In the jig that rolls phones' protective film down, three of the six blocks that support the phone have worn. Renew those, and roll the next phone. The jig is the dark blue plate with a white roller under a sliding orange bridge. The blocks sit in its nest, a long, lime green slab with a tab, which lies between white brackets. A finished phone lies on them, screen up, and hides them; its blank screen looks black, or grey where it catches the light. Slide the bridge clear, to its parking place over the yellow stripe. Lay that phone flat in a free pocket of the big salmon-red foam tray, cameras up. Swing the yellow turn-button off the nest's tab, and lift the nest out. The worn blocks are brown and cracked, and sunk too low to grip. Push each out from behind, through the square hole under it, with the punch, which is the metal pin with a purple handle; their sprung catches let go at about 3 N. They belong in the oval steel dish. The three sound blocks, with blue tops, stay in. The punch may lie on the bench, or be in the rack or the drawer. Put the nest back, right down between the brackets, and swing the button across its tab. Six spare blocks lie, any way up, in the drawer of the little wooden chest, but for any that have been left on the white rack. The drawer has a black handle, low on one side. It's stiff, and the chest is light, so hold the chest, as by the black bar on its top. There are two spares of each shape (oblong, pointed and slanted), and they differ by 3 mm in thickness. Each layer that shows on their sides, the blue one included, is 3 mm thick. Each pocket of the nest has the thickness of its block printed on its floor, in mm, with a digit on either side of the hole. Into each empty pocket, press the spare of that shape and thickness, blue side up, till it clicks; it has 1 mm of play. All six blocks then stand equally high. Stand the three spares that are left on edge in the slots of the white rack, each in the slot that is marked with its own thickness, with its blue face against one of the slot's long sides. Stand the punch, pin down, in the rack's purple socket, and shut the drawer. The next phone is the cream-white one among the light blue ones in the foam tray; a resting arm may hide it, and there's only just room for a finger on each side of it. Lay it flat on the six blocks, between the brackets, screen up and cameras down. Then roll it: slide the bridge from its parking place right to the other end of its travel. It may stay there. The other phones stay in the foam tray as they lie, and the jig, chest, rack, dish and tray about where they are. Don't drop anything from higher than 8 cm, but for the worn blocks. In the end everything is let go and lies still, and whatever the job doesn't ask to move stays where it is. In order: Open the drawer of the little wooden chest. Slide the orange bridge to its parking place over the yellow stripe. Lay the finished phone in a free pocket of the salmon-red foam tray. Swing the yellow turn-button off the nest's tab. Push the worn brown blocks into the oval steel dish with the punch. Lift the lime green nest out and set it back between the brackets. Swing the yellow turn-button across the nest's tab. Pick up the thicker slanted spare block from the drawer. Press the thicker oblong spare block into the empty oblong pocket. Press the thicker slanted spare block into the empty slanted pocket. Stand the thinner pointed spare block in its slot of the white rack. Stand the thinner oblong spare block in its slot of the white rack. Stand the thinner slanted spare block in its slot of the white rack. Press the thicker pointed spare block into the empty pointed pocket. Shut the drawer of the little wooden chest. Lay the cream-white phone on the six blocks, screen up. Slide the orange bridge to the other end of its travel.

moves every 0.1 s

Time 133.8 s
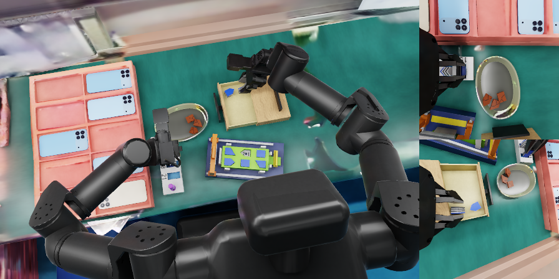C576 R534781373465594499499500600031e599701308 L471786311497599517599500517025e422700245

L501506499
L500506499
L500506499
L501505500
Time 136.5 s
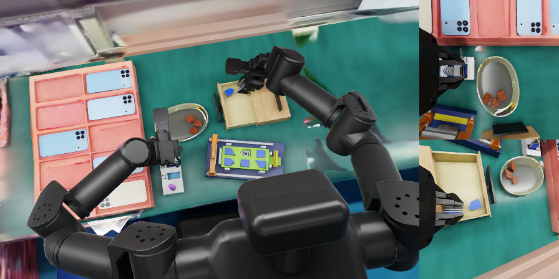C576 R533789374466594500498500600020e593703307 L471784311497599517599500516030e421699244

R501502499500500500490
R501502499500500500490
R501501499
R501501499
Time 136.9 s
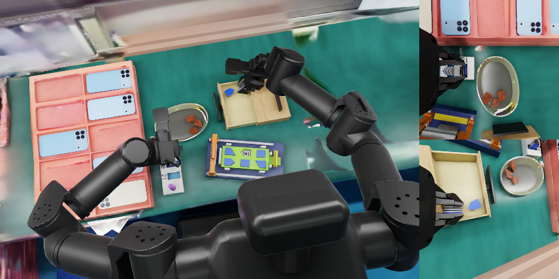C576 R533789374465594500497499600020e593703307 L471784311497599517599500516030e421699244

R501501499
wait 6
R498501499
R495500498
R492500497
R489499497
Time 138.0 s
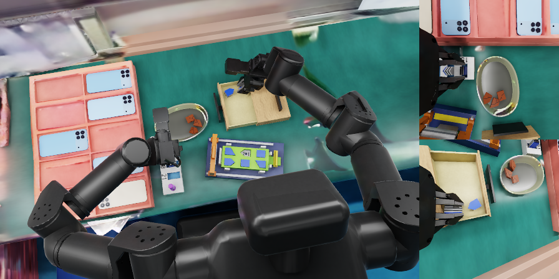C576 R533789374466594500499499600020e593703307 L471784311497599517599500516030e421699244

R489496497
R489492496
R491482498
R498475503
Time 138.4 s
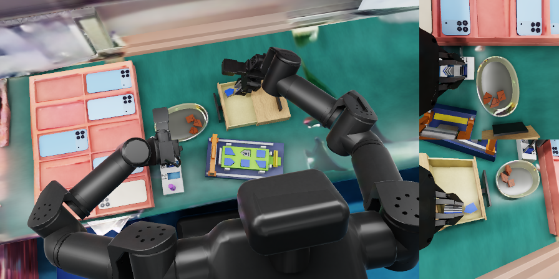C576 R531786371466594498498501600020e594703307 L471784311497599517599500516030e421699244

R499474506
R497477506
R497485505
R498491505
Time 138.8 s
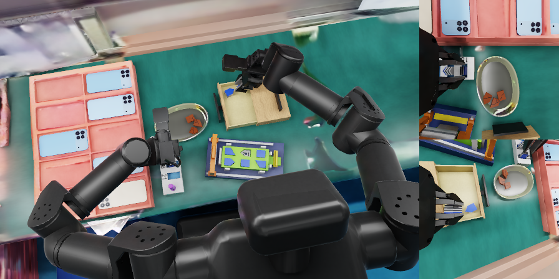C576 R531780372466594499498501600021e597701308 L471784311497599517599500516030e421699244

R499494504
R499495504
R499495504
R498495504
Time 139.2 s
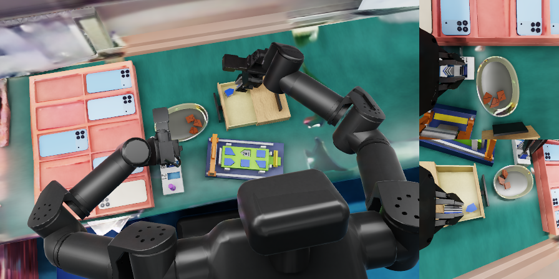C576 R531780372466594499498500600021e597701308 L471784311497599517599500516030e421699244

R499496504
R499498502
hold
hold
R500491498499501506490 L506495505500504496500
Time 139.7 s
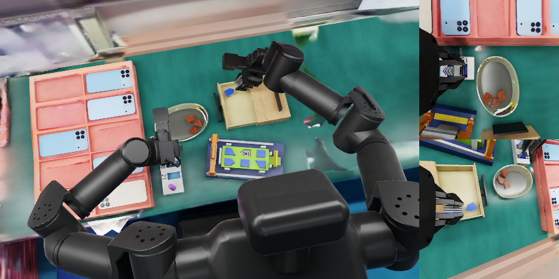C576 R530778372464593499498500600021e599701307 L472783311499599516599499515030e421699245

R501484495498503512490 L512490509501508492500
R507474490495505522490 L521479520503515485500
R507466484493506530490 L529473526505521480500
R512463485492507532490 L530468534508521478500
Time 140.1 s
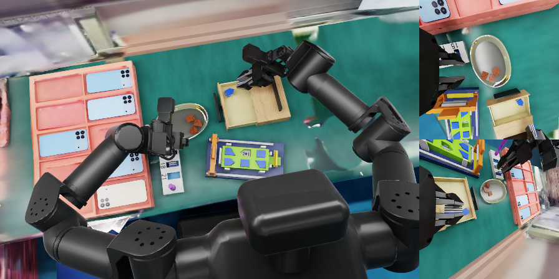C576 R531765368433574496503508600021e614705302 L483775318528594518596473489030e421697250

R510462483491506532490 L533468532509521477500
R510463483489506532490 L532467532511521478500
R510463484489505532490 L533467531513520477500
R511464484489503531490 L534468531515519477500
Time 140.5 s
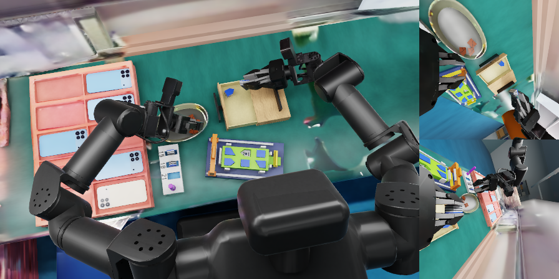C576 R534746362406533492501526597021e623712291 L498761331565574518572448454030e424696257

R511465484489502530490 L534469530516518477500e512510512
R509473487490502525490e496518479 L535470528517516477500e515514511
R505480489492501520490e492516483 L535470528517514476500
R502488493495500512490 L534472526518513476500
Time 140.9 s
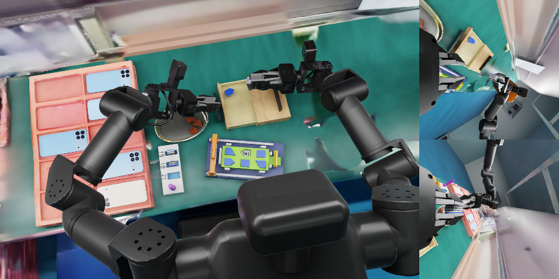C576 R537735357400499492492537593021e623717284 L513746344590541515537445426030e431701263

R502497497498500504490 L534473527520511476500
R500499498 L530477523518508478500
R499501498 L527481520515506481500
R499501498 L518487515510503487500
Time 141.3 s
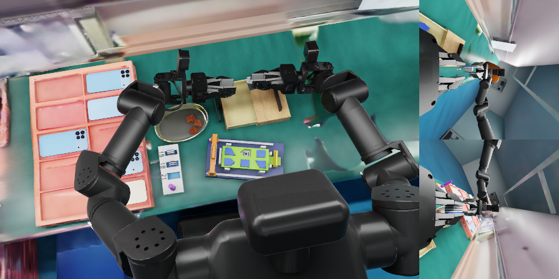C576 R537734357400497492491537592021e623718283 L525736353599509510512458410030e443708270

R499501498 L512493510506502492500
R499501498 L504498505503501496500
hold
hold
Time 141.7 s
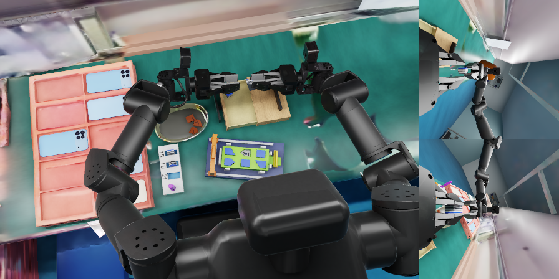C576 R537734356400497492491537592021e623718283 L527735355600503509509461408030e447710272

hold
hold
L506501499
L512502499501500500500
L517502499
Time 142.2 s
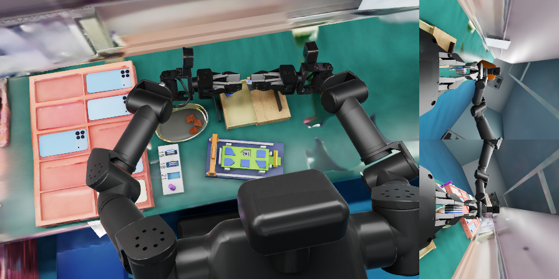C576 R537734356400497492491537592021e623718283 L530735356600503509510462408030e448710272

L518502499
L515502500
L513502500
L507502500
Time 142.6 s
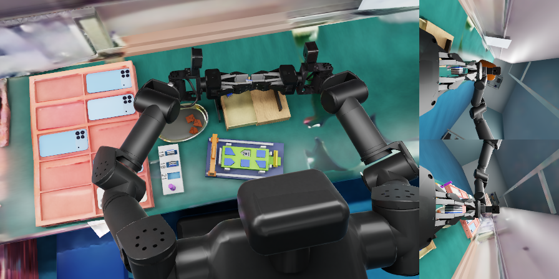C576 R537734356400497492491537592021e623718283 L535735356600503509509462408030e451711273

L503501500
L500501500500500500480
L500501499500500500480
L500501499500500500487
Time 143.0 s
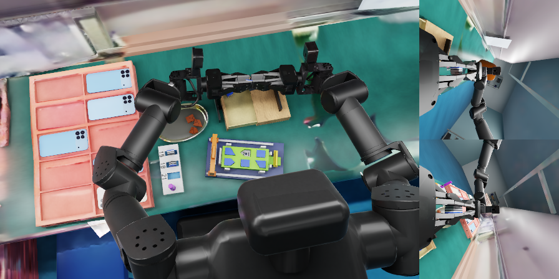C576 R537734356400497492491537592021e623718283 L535735356600503509509462408021e451711273

L500501499500500500489
L500501499500500500489
L500501499500500500489
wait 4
R500500501500500500514
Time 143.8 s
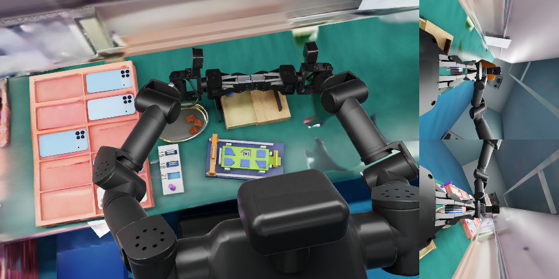C576 R537734356400497492491538592022e623718283 L535735356600502509509462408021e451711273

R500500501500500501514
R500500501500500500511
hold
hold
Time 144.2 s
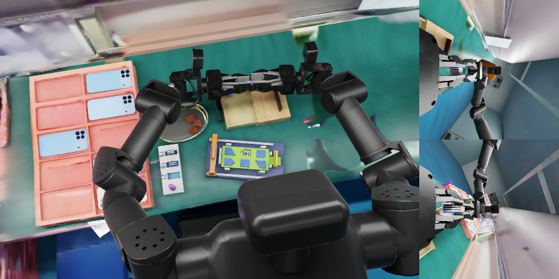C576 R537734356400497492491538592033e623718283 L536735355600503509509462408021e451711273

hold
hold
R512501501 L491499500
R522501501 L482498500
R523501502 L473502494500500506490
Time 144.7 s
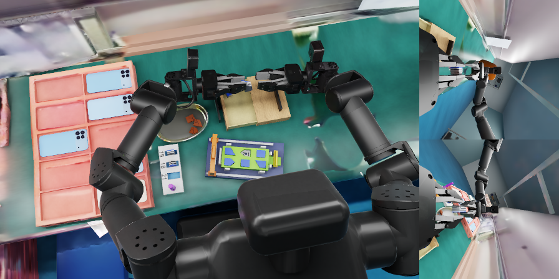C576 R542734357400497491491537592033e625717283 L531736355600504509510462408021e448710271

R519502501 L470506486501500511490
R510502500 L465513473502501522490
R504502500 L464520462502502531490
L464519458503504533490
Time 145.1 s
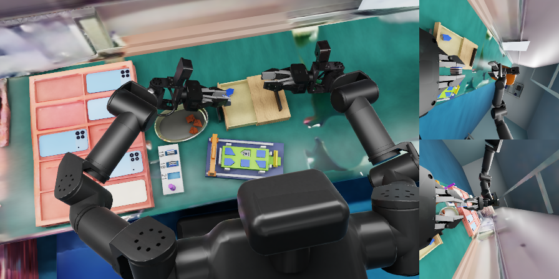C576 R546734357400497492491537592033e627716282 L516743343592539508521469407021e431702263

L468520457502505533490
L469521458501505533490e477477485
L471520458501505533490e484482490
L473520459501506533490
